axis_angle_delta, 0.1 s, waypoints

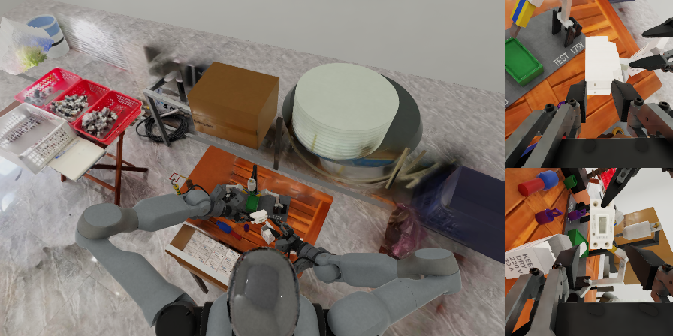R 426 -37 150, 70 67 -27, 40 -6 91, 54. L 455 48 153, 15 -68 -72, -79 -51 33, 29. Camera -110 4 1338, 57 3 -82, 3 -100 -2

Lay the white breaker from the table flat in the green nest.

right position: -0.8 -0.6 -0.1; rotation: 0.96 -0.29 -0.07 0.8; gripper: 5.4
left position: 0.0 0.1 -0.1; rotation: -0.04 -0.94 -0.34 0.5; gripper: 0.0
